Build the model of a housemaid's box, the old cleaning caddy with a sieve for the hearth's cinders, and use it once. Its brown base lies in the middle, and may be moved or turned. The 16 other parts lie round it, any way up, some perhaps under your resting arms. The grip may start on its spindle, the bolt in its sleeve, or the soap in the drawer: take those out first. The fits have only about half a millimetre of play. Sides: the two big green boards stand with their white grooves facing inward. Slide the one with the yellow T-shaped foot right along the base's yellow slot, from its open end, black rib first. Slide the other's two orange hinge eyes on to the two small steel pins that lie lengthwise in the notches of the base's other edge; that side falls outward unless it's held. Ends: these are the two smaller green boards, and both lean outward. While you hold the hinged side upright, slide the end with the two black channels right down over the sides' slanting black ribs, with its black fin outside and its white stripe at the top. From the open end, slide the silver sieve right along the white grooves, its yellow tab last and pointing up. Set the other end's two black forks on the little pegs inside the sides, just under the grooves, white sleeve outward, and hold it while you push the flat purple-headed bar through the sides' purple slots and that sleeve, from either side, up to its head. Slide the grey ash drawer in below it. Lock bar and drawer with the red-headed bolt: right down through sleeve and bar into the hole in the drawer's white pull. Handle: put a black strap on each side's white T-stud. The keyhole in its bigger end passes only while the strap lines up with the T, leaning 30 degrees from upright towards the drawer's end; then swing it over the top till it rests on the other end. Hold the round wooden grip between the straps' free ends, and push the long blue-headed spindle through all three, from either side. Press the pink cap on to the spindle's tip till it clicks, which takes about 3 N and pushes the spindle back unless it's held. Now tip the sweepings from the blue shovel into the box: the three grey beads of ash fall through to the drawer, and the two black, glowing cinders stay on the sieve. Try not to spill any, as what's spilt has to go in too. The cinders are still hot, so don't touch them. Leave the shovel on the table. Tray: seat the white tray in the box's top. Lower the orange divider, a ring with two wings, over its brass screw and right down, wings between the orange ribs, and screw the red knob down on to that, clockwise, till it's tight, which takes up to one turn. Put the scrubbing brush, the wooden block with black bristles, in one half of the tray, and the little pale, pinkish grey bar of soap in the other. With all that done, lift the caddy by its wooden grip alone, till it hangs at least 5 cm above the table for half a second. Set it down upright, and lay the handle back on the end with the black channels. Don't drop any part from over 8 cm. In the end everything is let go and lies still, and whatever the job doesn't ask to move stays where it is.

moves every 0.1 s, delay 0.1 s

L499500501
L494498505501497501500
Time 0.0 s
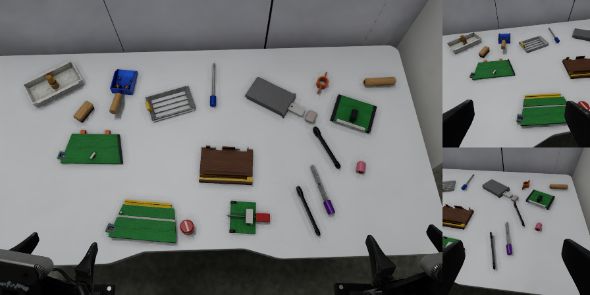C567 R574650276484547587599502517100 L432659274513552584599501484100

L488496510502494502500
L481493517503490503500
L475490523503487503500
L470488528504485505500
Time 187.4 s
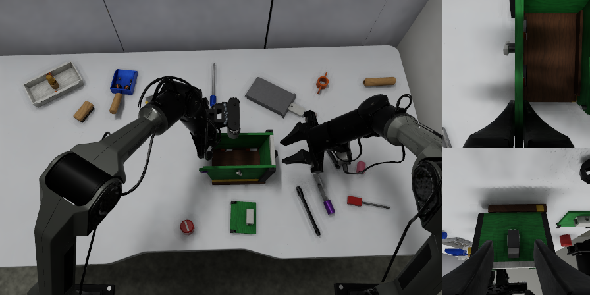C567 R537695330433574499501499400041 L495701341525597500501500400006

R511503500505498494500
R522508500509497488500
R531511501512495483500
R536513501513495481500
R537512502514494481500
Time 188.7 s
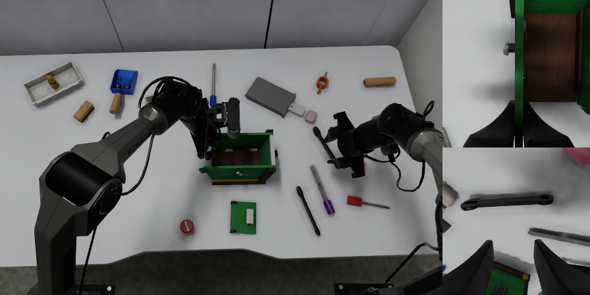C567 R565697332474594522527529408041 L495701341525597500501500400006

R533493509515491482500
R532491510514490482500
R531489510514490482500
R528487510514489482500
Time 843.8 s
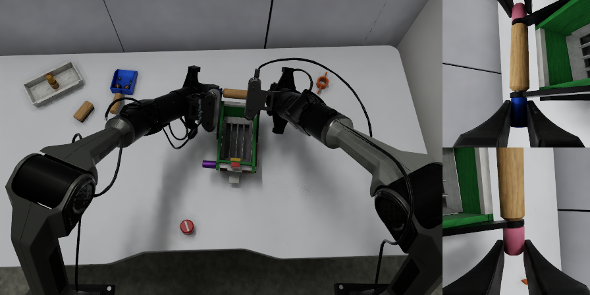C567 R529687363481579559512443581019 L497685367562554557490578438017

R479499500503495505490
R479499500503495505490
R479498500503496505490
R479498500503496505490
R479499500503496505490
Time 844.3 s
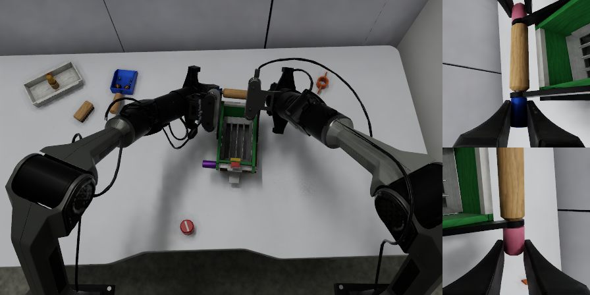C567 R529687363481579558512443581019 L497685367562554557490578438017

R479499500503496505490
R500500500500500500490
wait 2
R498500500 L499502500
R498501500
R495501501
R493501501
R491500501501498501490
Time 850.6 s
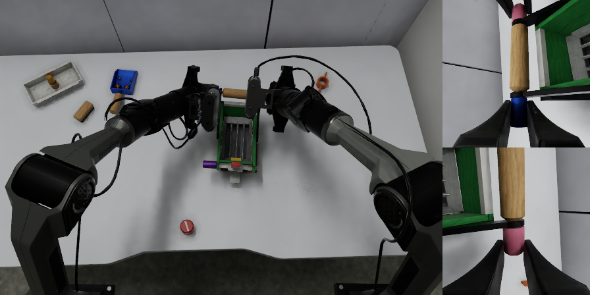C567 R529687364480580557510444582020 L496685368562554558491578438017

R476499500503495505490
R476499500503495505490
R476498500504495505490
R476498500504495505490
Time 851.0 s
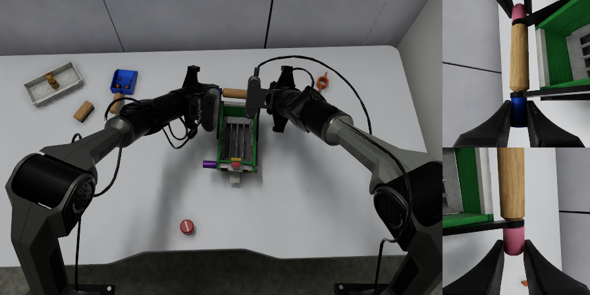C567 R529687364481580557511444582020 L496685368562554558491578437017

R476498500503495505490
R500500500500500500490
hold
R498500500
R497500500
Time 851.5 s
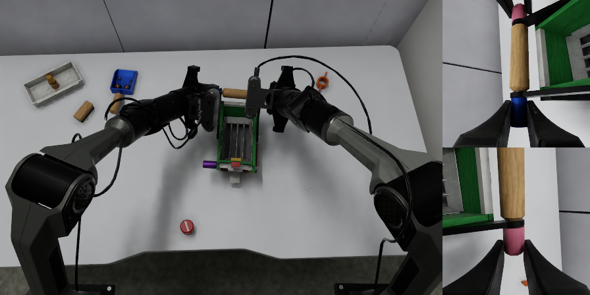C567 R529687364481580557511444582020 L496685368562554558491577437016

R497500500
R494500500
R491500501
R488500501
R486500501502499501490
R483499502503498502490
R480499502503498502490
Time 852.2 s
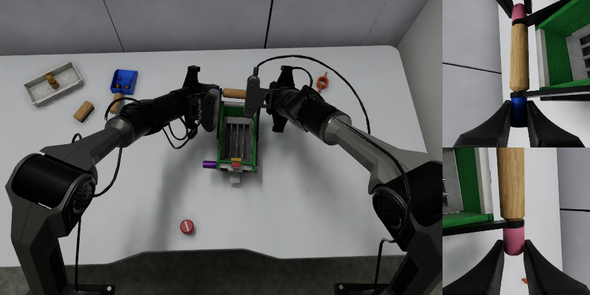C567 R529687364483581557511445582020 L497685367562554558491577437016

R480499502503497502490
R478499502503497503490
R475499502503496504490
R475499502503496504490
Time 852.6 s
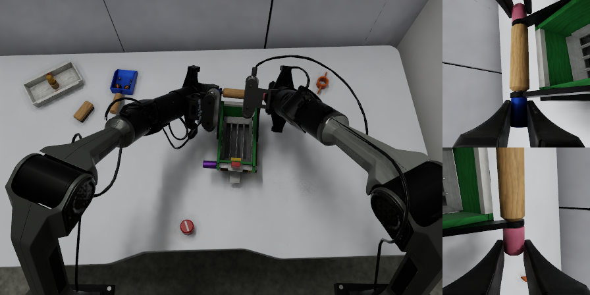C567 R529687364485581557511444582020 L496685368562554558491577437016

R475499502503496504490
R475499502503496504490
R475499502503495505490
R475499502503495505490
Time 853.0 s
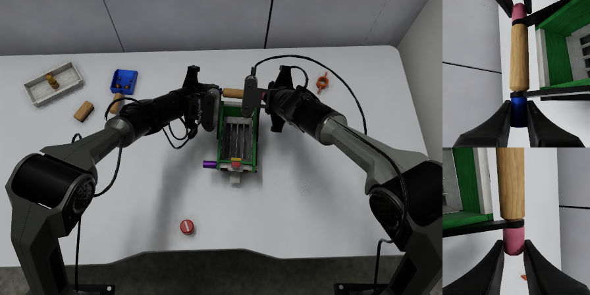C567 R529687364486581557511444582020 L496685368562554558491577437016

R476499502503495505490
R476499502504495505490
R476499502504495505490
R476499502503495505490
R475499502503495505490
R476499502503495505490
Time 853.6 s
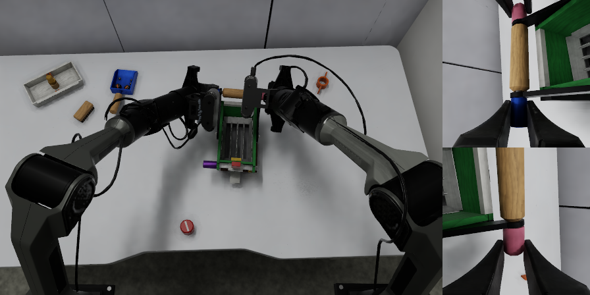C567 R529687364487581557511444582020 L496685368562554558491577437016

R476499502503495505490
R476499502503495505490
R476499502503495505490
R500500500500500500490
hold
R498500500
R497500500
R494500501
R491500501501499502490
R488500502502498502490
R485500502502498503490
R482500502502497503490
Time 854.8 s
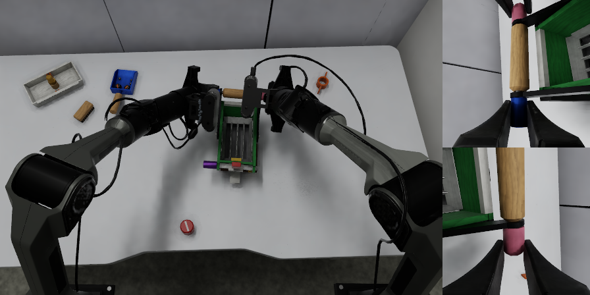C567 R529687364487581557511444582020 L497685367562554558491577437016

R480500503503497504490
R477500503503496504490
R475500503503496505490
R475500503503496505490
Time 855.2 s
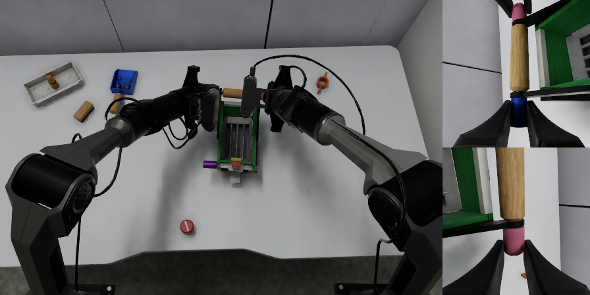C567 R529687364488581557511444582020 L496685368562554558491577437016

R475500503503496505490
R475500503503495505490
R475500502503495505490
R476500502503495505490
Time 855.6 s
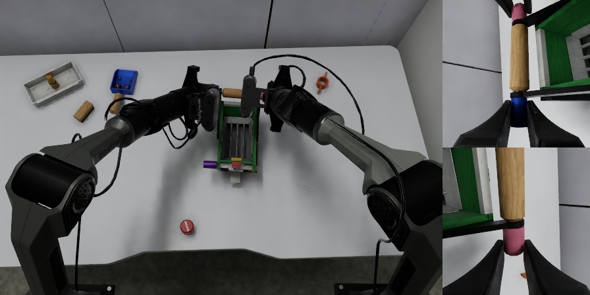C567 R529687364489581557511444582020 L496685368562554558491577437016

R476500502503495505490
R476500502503495505490
R476500502503495505490
R476500502503495505490
R476500502503495505490
R476500502503495505490
R476500502503495505490
R476500502503495505490
R500500500500500500490
hold
R498500500
R498500500
R495501500501498502490
R492501501501497503490
R489501501502496503490
R487501502502495504490
R484501502503495506490
R481501502504494507490
R482501502504495506490
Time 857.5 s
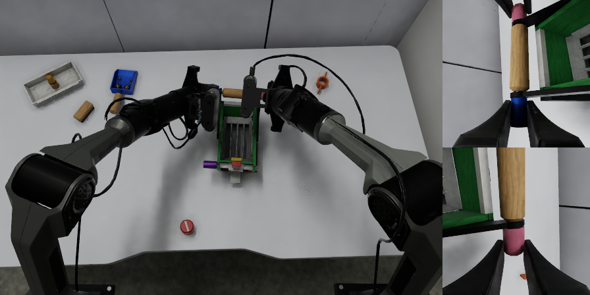C567 R529687364487581557510444582020 L496685368561554558491577437016

R482500502503495505490
R482500502503496505490
R482500502503496505490
R482501502503496505490
R482500502503496505490
R482500502503496505490
R482500502503496505490
R482500502503496505490
R482501502503496505490
R482500502503496505490
R482500502503496505490
R482500502503496505490
R480500502503496505490
R478501503503496505490
R478501503503496505490
R478500502502497505490
R478500502502496505490
R478500502503496505490
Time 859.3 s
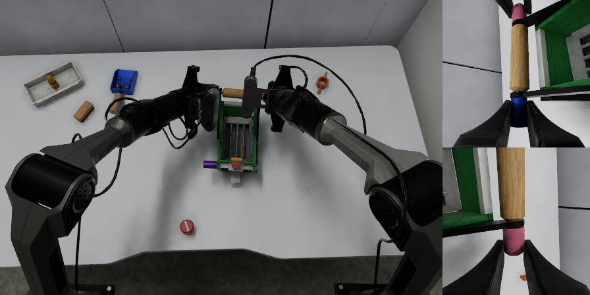C567 R529687364486581557510444582020 L496685368561554558491577437016

R478500503503496505490
R478501503503496505490
R478500503503496505490
R478500502503496505490
R478501502503496505490
R478500503503496505490
R478500502503496505490
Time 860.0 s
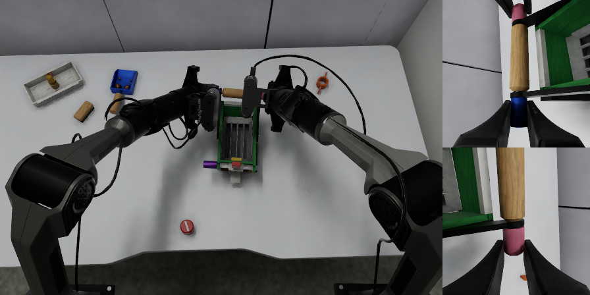C567 R529687364487581557511444582019 L496685368561554558491577437016

R478500502503496505490
R478500502503496505490
R500500500500500500490
hold
hold
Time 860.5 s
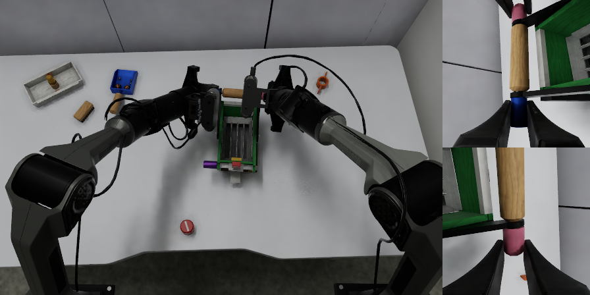C567 R529687364487581557511444582019 L496685368562554558491577437016

R498501500
R495500501501499501490
R491500501501498502490
R489500501502497503490
R486500502502496504490
R484500502502495505490
R481500502503495505490
R479500502503495506490
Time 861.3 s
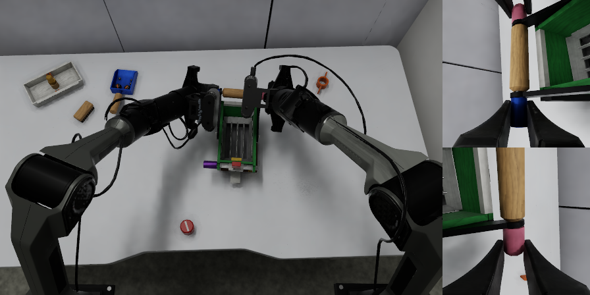C567 R529687364486581557510444582020 L496685368562554558491577437016

R476500502504494507490
R476499502504494507490
R477499502504495506490
R477499502503495506490
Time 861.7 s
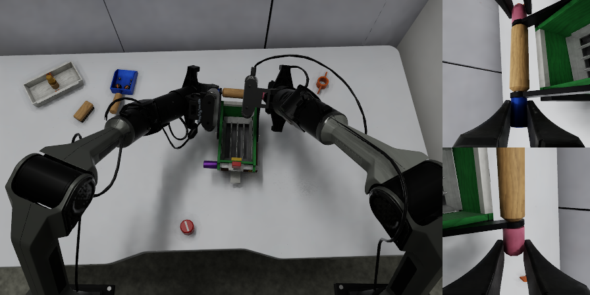C567 R529687364485581557510444582020 L496685368561554558491577437016

R477499502503495506490
R477500502504495506490
R477500502504495506490
R477499502504495506490
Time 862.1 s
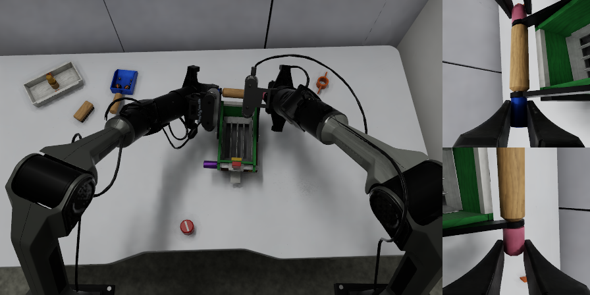C567 R529687364485581557510444582020 L496685368561554558491577437016

R477499502503495506490
R477499502504495506490
R477499502504495506490
R477499502504495506490
R477499502504495505490
R477499502504495505490
R500500500500500500490
hold
R498500500
R498500500
R495500501501499501490
R492501501501498502490
R490500501501498503490
R488500502502497503490
R485500502502497504490
R483500502503496505490
R481500502503496506490
R478500503503495506490
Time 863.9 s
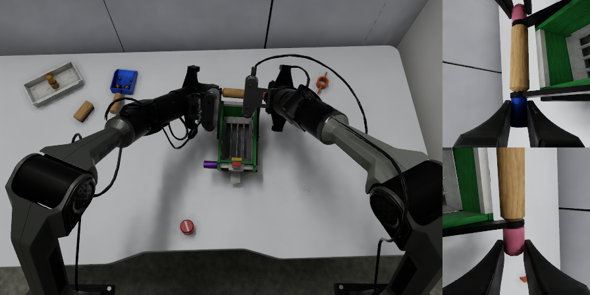C567 R529687364485581557510444582020 L496685368562554558491577437016

R476499503504495507490
R474499503504494507490
R474499503504494507490
R474499503504495507490
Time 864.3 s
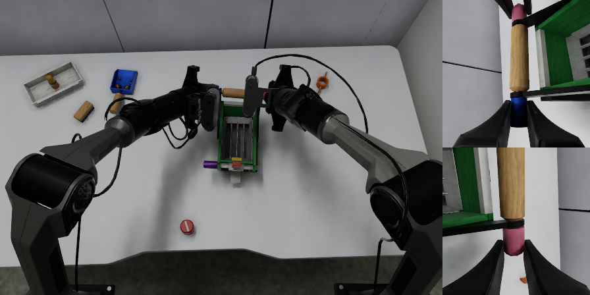C567 R529687364484581557510444582020 L496685368561554558491577437016

R474499503504495507490
R474499502504495507490
R474499502504495507490
R475499502504495506490
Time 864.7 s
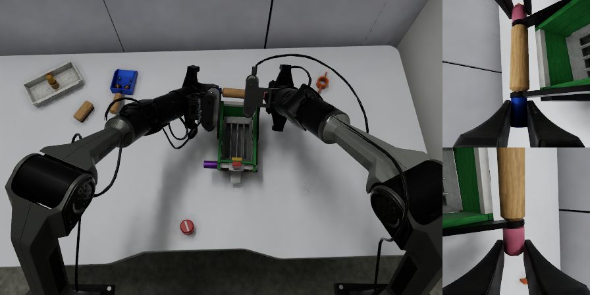C567 R529687364483581556509444583020 L496685368561554558492577437016

R475499502504495506490
R474499502504495506490
R474499502504495506490
R475499502504495506490
R475499502504495506490
R474499502504495506490
R474499502504495506490
R500500500500500500490
hold
R498500500
R497501500
R494500501
R492500501501499502490
R489500501502498503490
R486500502502498504490
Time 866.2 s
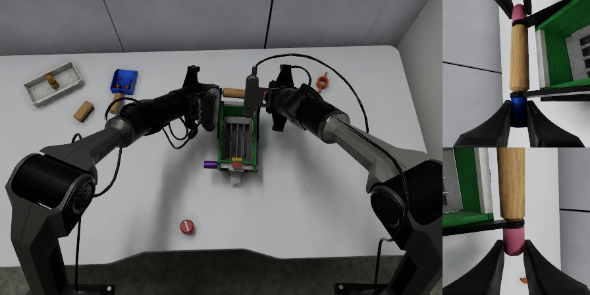C567 R529687364484581556509445583020 L497685368562554558491577437016

R484500502502497504490
R482499502503497505490
R479499502503496505490
R477499502504496506490
R475499503504495506490
R472498503504495507490
R473498503504495507490
R473498503504495507490
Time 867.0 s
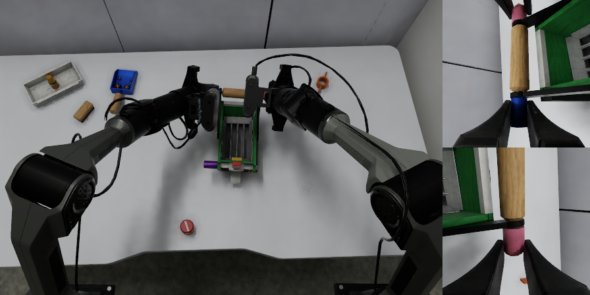C567 R529687364483581556510445583020 L496685368562554558492577437016

R473498503504495507490
R473498503505495506490
R473498502505495506490
R473498502504495506490
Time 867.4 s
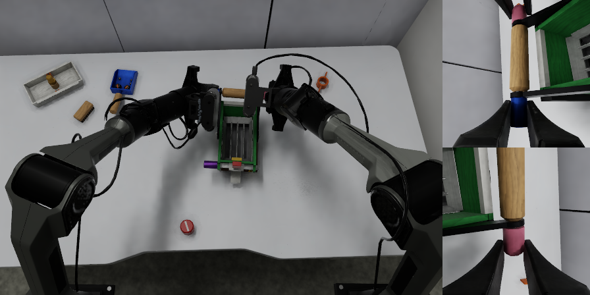C567 R529687364483581556510445583020 L496685368562554558492577437016

R473498502504495506490
R473498503504495506490
R473498503504495506490
R473498502504495506490
R473498502504495506490
R473498502504495506490
R473498502504495506490
R500500500500500500490
hold
R498500500
R497500500
R495500500
R492500501
R489500501502499501490
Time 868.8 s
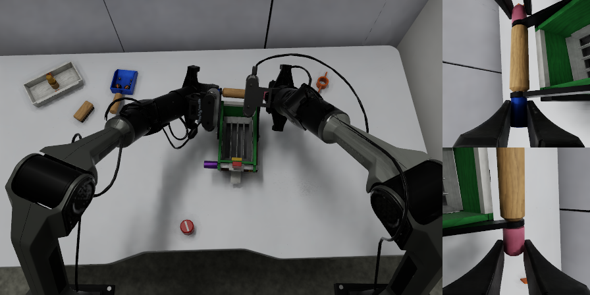C567 R529687364484581556510445583020 L497685368562554558491577437016

R487500502502499502490
R484500502503498502490
R482500502503497503490
R479499502503497504490
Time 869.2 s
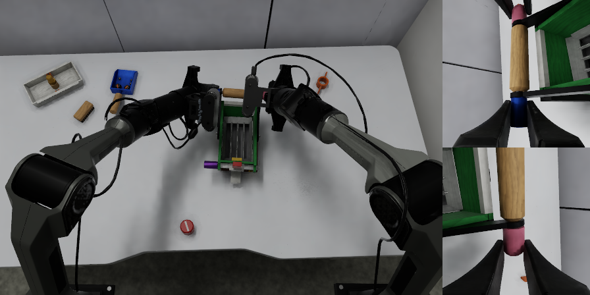C567 R529687364485581556510445583020 L497685368562554558491577437016

R477499502503497504490
R475499502503496504490
R473499503504496505490
R473499503504495505490
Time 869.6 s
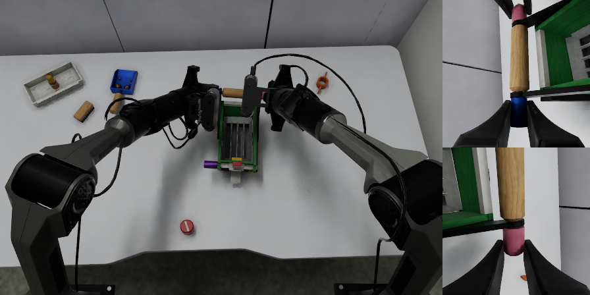C567 R529687364487581556511445583020 L496685368562554558492577437016

R473499502504495505490
R474499502504495505490
R473499502504495505490
R473499502503495505490
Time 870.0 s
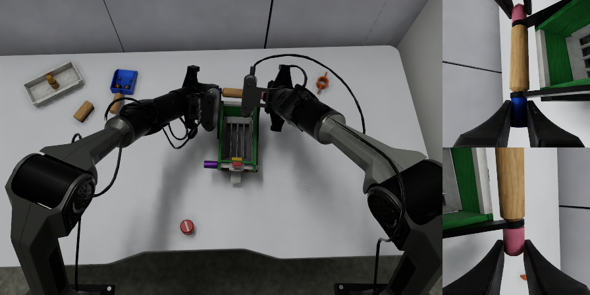C567 R529687364487581557511444582020 L496685368562554558492577437016

R474499502503495506490
R474499502503495506490
R474499503504494506490
R474499503504494506490
R474499503504494506490
R474499503504494506490
R473499502503494506490
R474499502503494506490
R500500500500500500490
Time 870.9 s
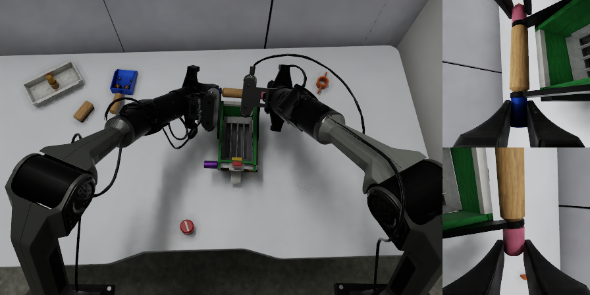C567 R529687364488581557511444582020 L496685368562554558492577437016

hold
R498500500
R497500500
R497501500
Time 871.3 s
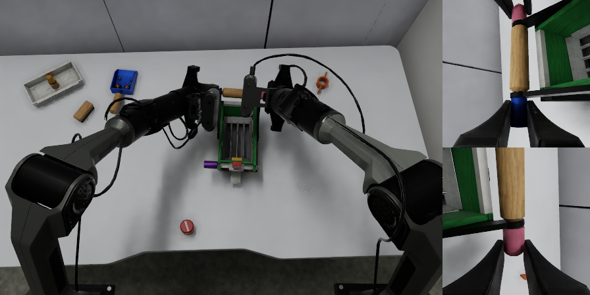C567 R529687364488582557510444582020 L496685368562554558492577437016

R494501500501498502490
R492501501501498503490
R490501501502497503490
R487501501502496504490
R485501502503495505490
R483500502503495506490
R481500502503494507490
R479500502504494507490
R479500502504495507490
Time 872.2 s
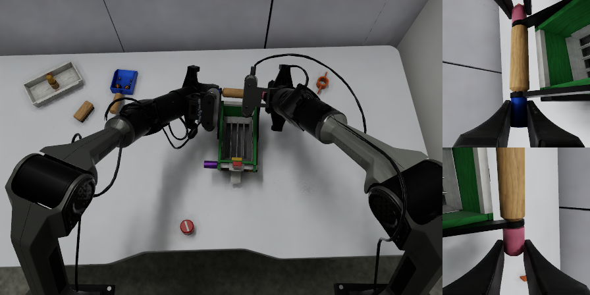C567 R529687364486581556510444583020 L496685368562554558492577437016

R479500501504496506490
R479500501503496506490
R479500501503496506490
R479500501503495505490
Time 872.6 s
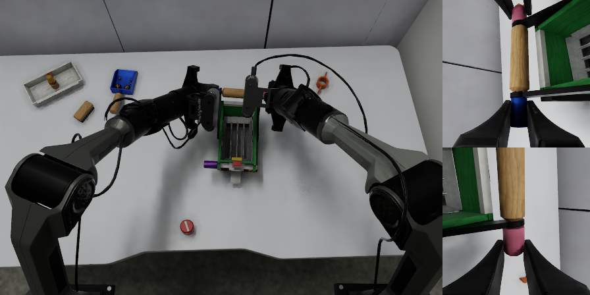C567 R529687364485581557510444582020 L496685368562554558492577437016

R479500501503495505490
R479500501503496505490
R480500501503496505490
R479500501503496505490
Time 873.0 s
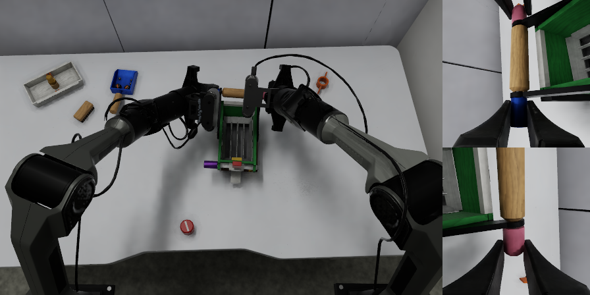C567 R529687364485581557510444582020 L496685368562554558492577437016

R479500501503496505490
R479500501503496505490
R479500501503496505490
R479500501503496505490
R477499502503496505490
R474500502503496505490
R475499502503496505490
R475499502503496505490
R475500502503495505490
R475499502504495505490
R475499502504495505490
R475499502504495505490
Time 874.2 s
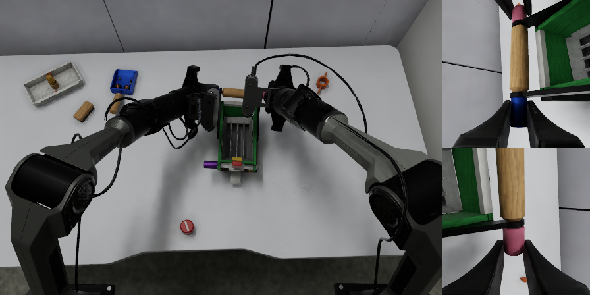C567 R529687364485581557510444582020 L496685368562554558492577437016

R475499502503495505490
R475500502503495505490
R475499502504495505490
R475499502504495505490
R475500502503495505490
R475500502503495505490
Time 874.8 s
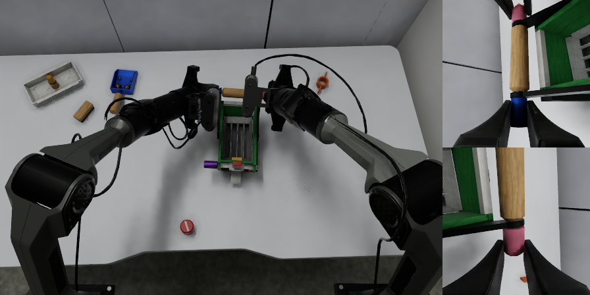C567 R529687364485581557510444582020 L496685368562554558492577437016

R475499502503495505490
R500500500500500500490
hold
R498500500
R497500500
R494500501
R492500501501499502490
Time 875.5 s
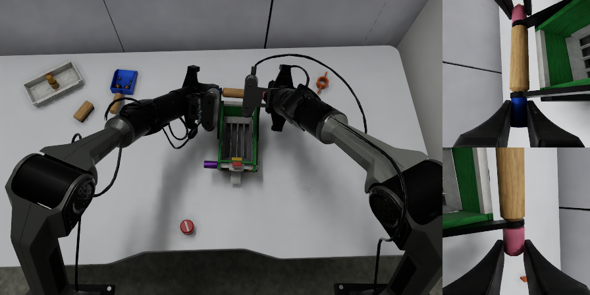C567 R529687364485581557510444582020 L496685368562554558492577437016

R489500501502498503490
R486500502502497504490
R484500502502497504490
R482499502503496504490
R479499502503496505490
R477499502504495505490
R475499503504495506490
R472499503504494506490
R473498502504494506490
R473498502504494506490
R473499502504495506490
R473498502504495506490
R473498502504494506490
R473499502504494506490
R473498502504494506490
R473498502504495506490
R473499502504495506490
R473498502504494506490
R473498502504494506490
R473498502504494506490
R473498502504495506490
R500500500500500500490
hold
R498500500
R497500500
R494500500501499501490
R491500501501498502490
R488500501501497503490
R486500501502497503490
R483499501502496504490
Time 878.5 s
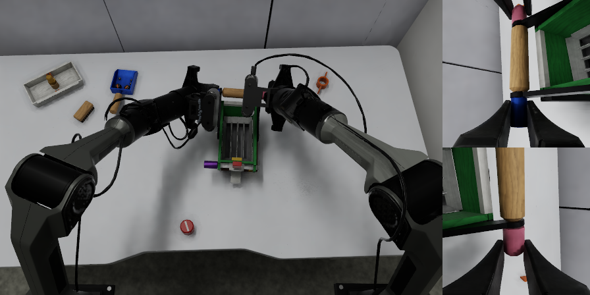C567 R529687364486581556510445583020 L497685368562554558491577437016

R480499502503496505490
R478499502503495505490
R475499502504495506490
R473498502504494507490
R470498502504494508490
R470498502504494507490
R471498502504494507490
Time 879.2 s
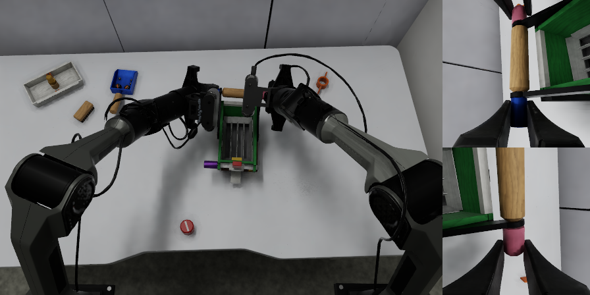C567 R529687364485581556510445583020 L496685368562554558491577437016

R471498502505494507490
R471498502505494507490
R471498502504494507490
R471498502504494506490
R471498502505494506490
R471498502505494507490
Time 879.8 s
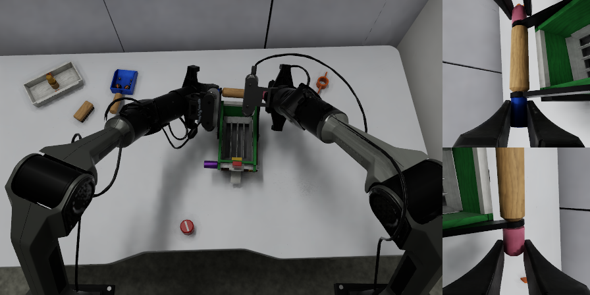C567 R529687364485581556510445583020 L496685368562554558491577437016

R471498502504494506490
R471498502504494506490
R471498502505494506490
R471498502504494506490
R471498502504494506490
R500500500500500500490
hold
R498500500
R497500500
R494500501
R491500501501499501490
